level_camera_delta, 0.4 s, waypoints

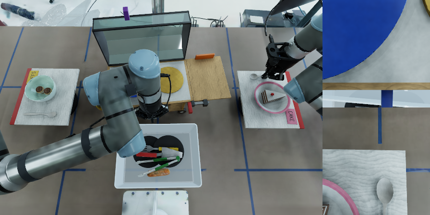R 464 687 408, -6 100 0, 1 0 100, 5. L -35 670 202, 1 98 -18, 99 1 10, 0. Camera 811, 0 94 35, 100 0 0

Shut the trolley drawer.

R500502500500500500514 L499499505501500500499
